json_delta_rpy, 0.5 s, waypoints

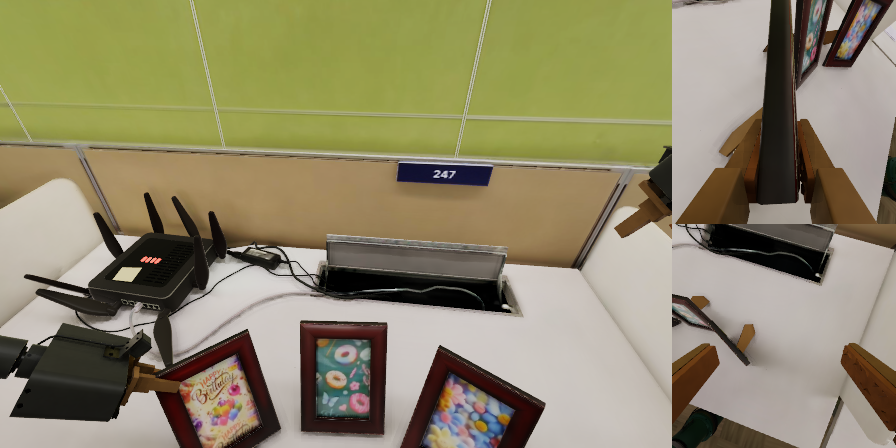R 507 -352 393, 34 14 -93, 17 -98 -9, 68. L 473 235 160, 18 -76 -62, -78 -50 39, 14. Base. Camera 227 -3 596, 82 0 -57, -1 -100 -1

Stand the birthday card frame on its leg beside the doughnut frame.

{"right": {"position": {"x": 0.3, "y": -0.6, "z": -0.1}, "rotation": {"roll": 0.0, "pitch": 0.1, "yaw": -0.2}, "grip": 0.95}, "left": {"rotation": {"roll": 0.0, "pitch": -0.7, "yaw": -0.2}, "grip": 0.63}}
